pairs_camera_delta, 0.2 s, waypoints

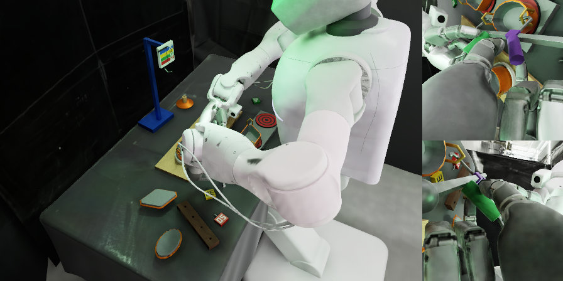R 26 11 1083, 37 84 -40, 81 -50 -31, 16, tips -41 -84 196, -40 -108 195, -24 -79 95, -4 -82 90, 15 -87 80. L 8 62 1015, 59 12 80, -66 65 39, 32, tips -46 76 196, -45 117 196, -25 78 98, -4 80 93, 15 85 83. Camera 870, -2 -73 -68

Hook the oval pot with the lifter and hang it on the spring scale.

R: position x=+0 y=-2 z=-2 rotation rx=+0.0 ry=-0.1 rz=+0.0 grip=-16 thumb thumb_x=+0 thumb_y=+0 thumb_z=+0 index index_x=+0 index_y=+0 index_z=+0 | L: position x=-7 y=-2 z=-11 rotation rx=+0.0 ry=+0.1 rz=-0.1 grip=+2 middle middle_x=+0 middle_y=+0 middle_z=+0 ring ring_x=+0 ring_y=+0 ring_z=+0
